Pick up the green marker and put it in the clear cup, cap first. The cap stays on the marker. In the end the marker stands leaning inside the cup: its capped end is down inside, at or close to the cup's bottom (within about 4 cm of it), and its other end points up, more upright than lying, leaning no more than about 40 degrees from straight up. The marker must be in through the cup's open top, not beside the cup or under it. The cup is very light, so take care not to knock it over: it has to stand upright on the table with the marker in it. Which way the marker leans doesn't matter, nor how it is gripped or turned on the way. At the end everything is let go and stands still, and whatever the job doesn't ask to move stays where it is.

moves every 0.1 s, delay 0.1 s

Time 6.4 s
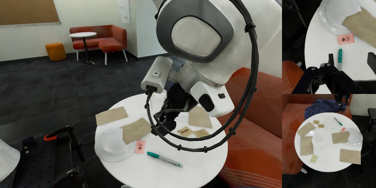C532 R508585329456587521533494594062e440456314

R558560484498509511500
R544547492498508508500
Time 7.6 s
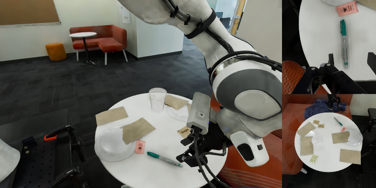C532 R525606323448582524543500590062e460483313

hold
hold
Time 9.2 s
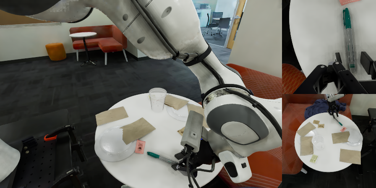C532 R523623324446581524544502590038e464495313

R506507502501499496500
R506506502501499497492
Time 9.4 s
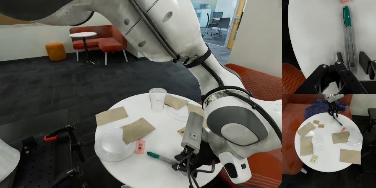C532 R523624324446581524544502590036e465496314

R505505502501499497500
R504505502502499497493
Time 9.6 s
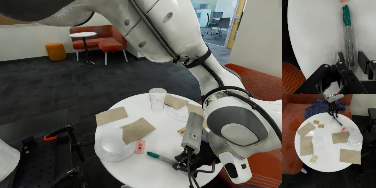C532 R523624324446581524544502590029e465496314

R504505502502499497500
R503505502502499497474
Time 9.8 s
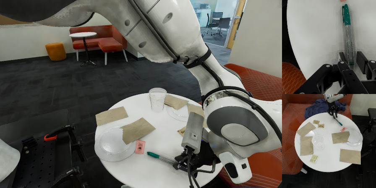C532 R524624324447581524544502590027e465496314

R501504501501499498476
R500502500501499499479
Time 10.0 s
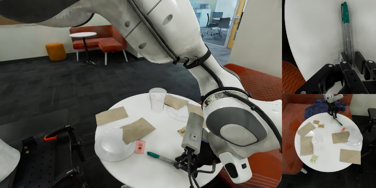C532 R525625325448582524543501590016e465497313

R499500499500500500489
R499500499500500500491
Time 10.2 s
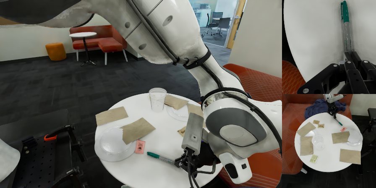C532 R525626325448582524543500590009e465497313

R499500499500500500491
R499500499500500500491
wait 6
R499493500
R498486500
R498470505505494496491
R497455509511487492491
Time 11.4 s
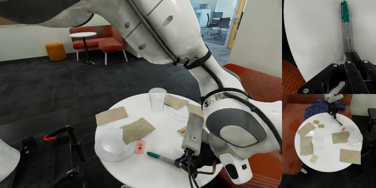C532 R525625325448582525542499591009e465496313

R496438519518480487491
R493427527522476484491
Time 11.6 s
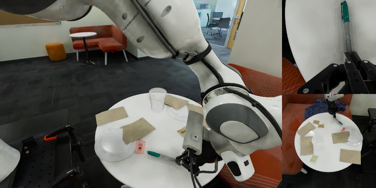C532 R526621326450583526536492593009e464492313

R489425536524473482491
R485427542524472481491
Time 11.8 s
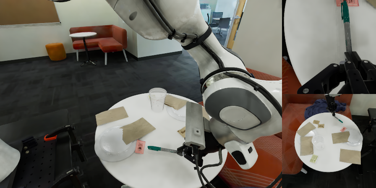C532 R527612330454584529523479595009e461484312

R482433548524471480491
R481439551523471479491
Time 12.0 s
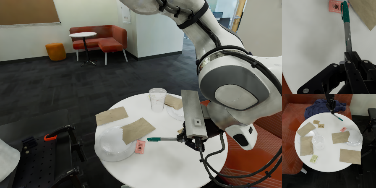C532 R527602336458585533506466594009e457476311

R481445553522471478491
R482449554521471477491
